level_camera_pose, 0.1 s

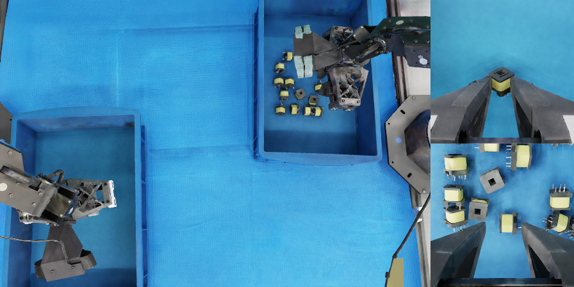R 245 748 284, -20 98 -2, -2 1 100, 30. L -220 758 43, 1 100 1, -98 1 -19, 13. Camera 802, 4 98 21, 100 -4 0
R561687321480598498498501600030 L445690261501600501402501481013

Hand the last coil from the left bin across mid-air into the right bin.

R553680318465593492490505599031 L450680263515599506404516477000
